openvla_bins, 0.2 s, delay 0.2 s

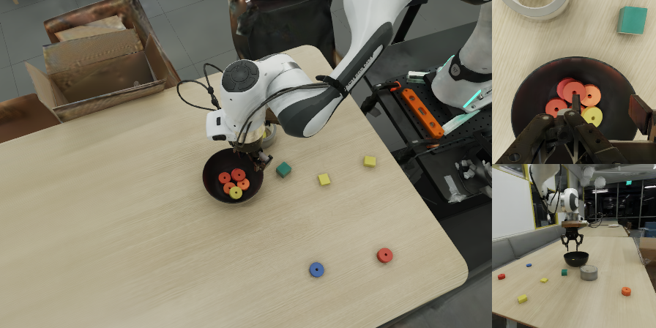R 11 -8 946, 6 43 90, 73 59 -34, 50. Camera 958, -1 -46 -89

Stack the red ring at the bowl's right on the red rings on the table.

124 128 134 127 125 124 151
